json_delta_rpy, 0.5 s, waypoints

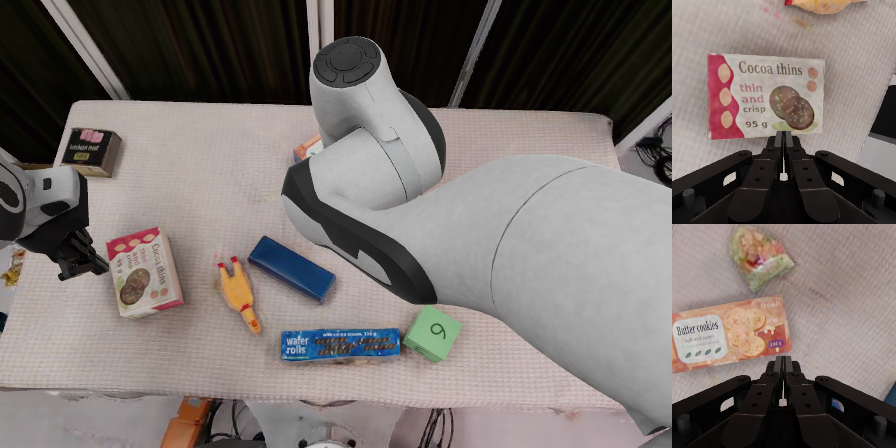R 524 -33 171, 7 -10 -99, -85 -53 -1, 1. L 376 395 121, -18 -24 -95, -89 -38 26, 1. Camera 181 -4 868, 36 1 -93, 6 -100 1

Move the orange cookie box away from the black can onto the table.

{"right": {"position": {"x": 46.9, "y": 45.0, "z": -39.0}, "rotation": {"roll": -1.9, "pitch": -0.8, "yaw": 6.6}, "grip": 0.00}, "left": {"position": {"x": 2.3, "y": -1.1, "z": -3.6}, "rotation": {"roll": -0.9, "pitch": -0.5, "yaw": -0.5}, "grip": 0.00}}
